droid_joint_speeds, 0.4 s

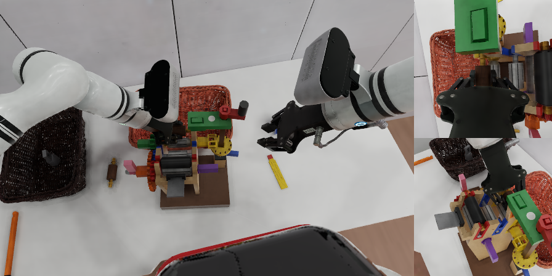R joints 45 77 -78 -118 -93 -106 186, 318 -120 339, 27 46 -85, 86 -51 0, 25. L joints -67 -80 127 69 86 66 -118, 428 42 220, 15 -44 -89, -94 21 -26, 26. Camera 112 38 792, 44 -10 -89, -21 -98 0

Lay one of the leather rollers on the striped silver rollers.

[0.00, 0.00, 0.00, 0.00, 0.00, 0.00, 0.00, 0.57, 0.01, 0.00, 0.00, 0.01, 0.01, -0.01, 0.00, 0.65]
